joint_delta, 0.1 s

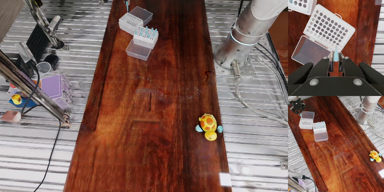R joints -26 -26 15 106 -9 40 -97, 554 -236 135, -1 0 -100, 100 0 -1, 9. Camera 399 597 691, 4 -45 -89, -100 -7 0

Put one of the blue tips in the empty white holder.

R492487503483495495466491
